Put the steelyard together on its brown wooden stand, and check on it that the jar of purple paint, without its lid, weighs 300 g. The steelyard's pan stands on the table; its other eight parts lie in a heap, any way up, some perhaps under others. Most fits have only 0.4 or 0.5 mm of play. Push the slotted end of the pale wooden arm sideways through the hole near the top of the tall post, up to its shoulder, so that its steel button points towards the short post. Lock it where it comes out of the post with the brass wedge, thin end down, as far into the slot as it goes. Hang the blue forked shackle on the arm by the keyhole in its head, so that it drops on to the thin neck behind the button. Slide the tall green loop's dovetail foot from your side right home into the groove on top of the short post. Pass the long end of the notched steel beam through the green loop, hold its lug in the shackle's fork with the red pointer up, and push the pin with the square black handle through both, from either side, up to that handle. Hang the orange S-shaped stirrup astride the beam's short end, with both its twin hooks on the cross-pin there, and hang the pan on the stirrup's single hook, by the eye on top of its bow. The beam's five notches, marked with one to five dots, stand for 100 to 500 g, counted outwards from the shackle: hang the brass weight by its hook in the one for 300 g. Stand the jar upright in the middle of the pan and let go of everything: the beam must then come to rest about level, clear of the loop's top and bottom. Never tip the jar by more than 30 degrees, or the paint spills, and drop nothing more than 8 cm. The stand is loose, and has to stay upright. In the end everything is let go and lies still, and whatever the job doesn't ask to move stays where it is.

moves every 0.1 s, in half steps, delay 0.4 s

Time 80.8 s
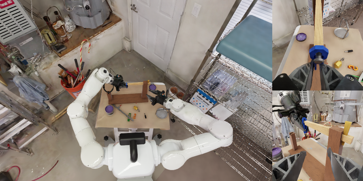C560 R527755392427531561564500577039e616694297 L485766410571570506508499400013e415718333

L500512498
L500508498
L500506498
L498506498
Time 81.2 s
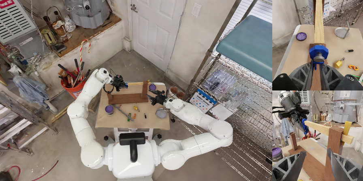C560 R527755392427531561564500577039e616694297 L486768410571570506509499400013e415719333

L498506498
hold
hold
hold
L500502500500502502514
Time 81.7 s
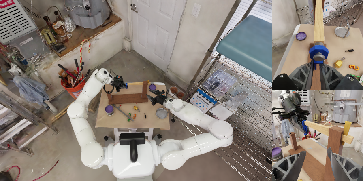C560 R527755392427531561564500577039e616694297 L486769410571570506509499400013e415719333

L500502500500500502513
L500500500502500500510
L500496500
hold
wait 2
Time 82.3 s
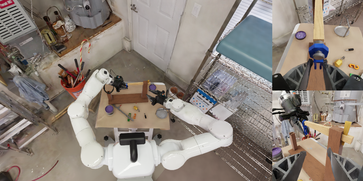C560 R527755392427531561564500577039e616694297 L486769410571571505508499400023e415719333

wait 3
R528506493496494496500 L488488499
R557512485494488492500 L474474499
R562512493496492492500 L474470501
R560512493494492492500 L474470497500500502521
R567512487492488490500 L469472488500502504521
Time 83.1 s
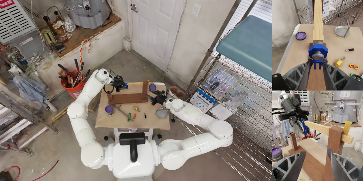C560 R528756392426532560563500578039e616694296 L485769410571570506508500400023e414719333

R561510491496492490500e511520473 L470476493502502504512
R563512491496492490500e509518478 L487504471503510512500
R565512485494488492500 L500530450503518518500
R560510493494492492500 L504532450503518516500
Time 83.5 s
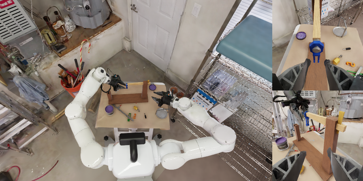C560 R539758388424539551556500583039e619697290 L480764409571570505508499400037e412717331

R560512493494492490500 L504534454503518518500
R567514487495488488500 L504536450505520520500
R561512491494490490500 L506532454503518516500
R532508498496496494500 L504536456503518518500
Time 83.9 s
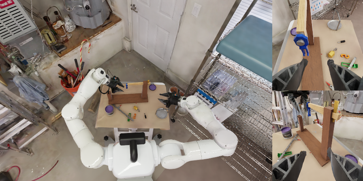C560 R552761386423546544549500587039e620699286 L478766402565576501500501400044e409715329

R510502500 L504544452505522524500
L506532464503516516500
L508532464503518516500
L506544460507522524500e512482507
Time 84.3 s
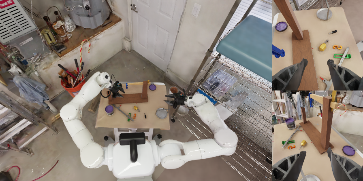C560 R562763383423552536543501590039e619697287 L479773393555584495487503401044e407714328

L510552450505528528500e519482513
L506554454505528528500
L506554460505526526500
L508552464505526526500
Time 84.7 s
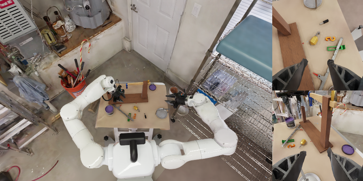C560 R563763383423553536543500590039e619697287 L479780385542590491473503404044e408713328

L505530480503516516500
L505526486503514514500
L500530490505516516500
L505532484503516516500
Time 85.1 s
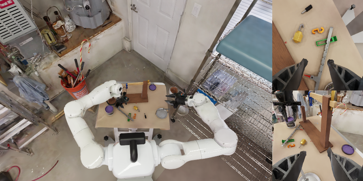C560 R563763383423553536543500590039e619697287 L481791377522597488455499410044e412711331

L500520490502510510500
L500516492502508508500e522488509
L500518494502508510500e524486509
L500516494502510510500
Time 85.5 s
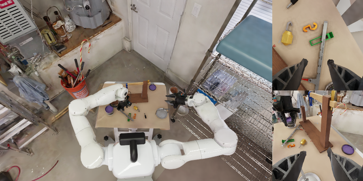C560 R563763383423553536543500590039e619697287 L482797374510599489446496416044e417711334

L500514498502508508500
L500512498502506508500
L500514498502506508500
L498516496502506508500
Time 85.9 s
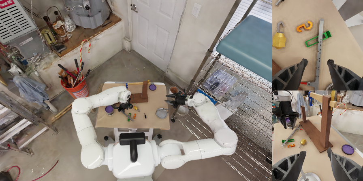C560 R563763383423553536543500590039e619697287 L482801372503599489441493419044e421709336

L498510498502504504500
hold
hold
hold
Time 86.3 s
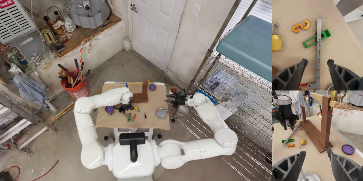C560 R563763383423553536543500590039e619697287 L482804371497599490438491422044e424709337

hold
L498524500500500500487
L496544498500500500487
L496544494500500500492
L498534496
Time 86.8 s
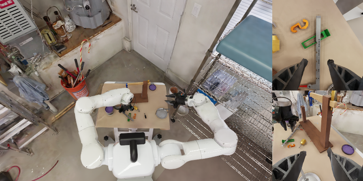C560 R563763383423553536543500590039e619697287 L482805371496599491437490423044e425710338

L498528498
L498528498
L500520500
L500516500
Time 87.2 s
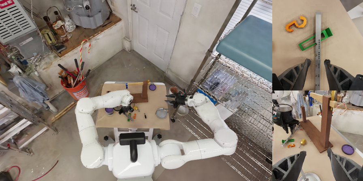C560 R563763383423553536543500590039e619697287 L482811370497600491437491423032e425713338

L500514500
L500516500
L500516500
L498516500
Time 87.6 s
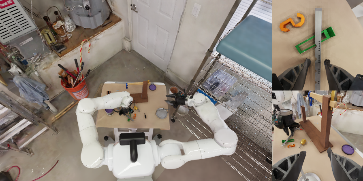C560 R563763383423553536543500590039e619697287 L482816370497600491437491423032e426716338

L500510500
hold
hold
hold
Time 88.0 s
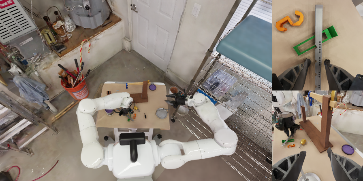C560 R563763383423553536543500590039e619697287 L481819370497600491437491423032e426717338

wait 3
L500500500500502500468
L500500500500502500468
L500500500500500500482
L500500500500500500490
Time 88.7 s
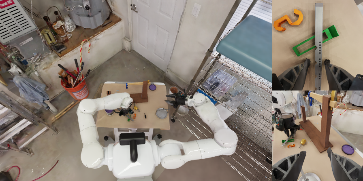C560 R563763383423553536543500590039e619697287 L481820370496600491437491423032e427718339

L500500500500500500490
L500500500500500500490
hold
hold
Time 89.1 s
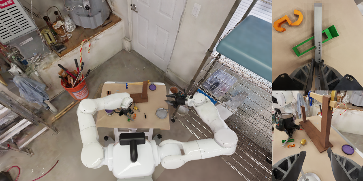C560 R563763383423553536543500590039e619697287 L482820370497600491437491423011e427718338

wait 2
L500486500
L500472500
L500462500
L500462502
L500464502
L500462502
L500474502
L500488502
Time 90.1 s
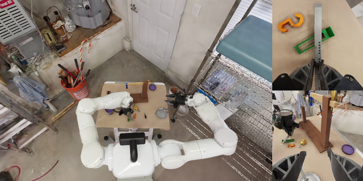C560 R563763383423553536543500590039e619697287 L481815370496600491436491423011e426715338

hold
hold
hold
hold
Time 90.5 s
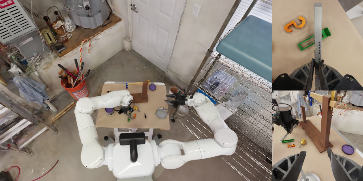C560 R563763383423553536543500590039e619697287 L481810370496600491436491423011e425712338

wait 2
L512500499500514498490
L524502497502530498490
L532502498502538498490
L532502496502538498490
L530502499504536498490
L530502499504536498490
L530502497502536498490
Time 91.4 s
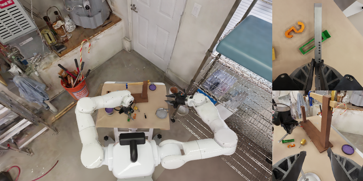C560 R563763383423553536543500590039e619697287 L484810370497600492427492433011e426712338

L530502497502538498490
L530502499502536498490
L530502499502536498490
L530502499504536498490
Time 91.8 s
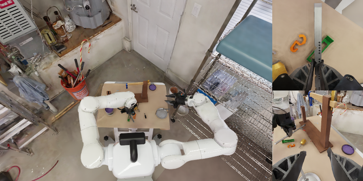C560 R563763383423553536543500590039e619697287 L491810369497600495411495454011e431711340

L530502499504536496490
L530502497502536496490e516510503
L530504497502536498490e518510503
L534504494502536498490
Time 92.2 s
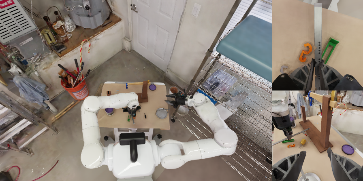C560 R563763383423553536543500590039e619697287 L497810368497600497402497479011e435711341

L534504496502536498490
L532504498502536498490
L530504497502536498490
L530504495502536498490
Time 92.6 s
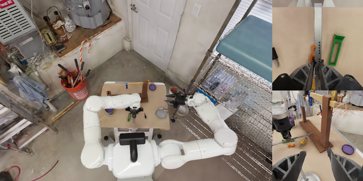C560 R563763383423553536543500590039e619697287 L503810368499600500400499505011e439711341

L532506496500536498490
L532512496500536498490
L530518497502536496490e516524503
L518514495500522498490e506518500
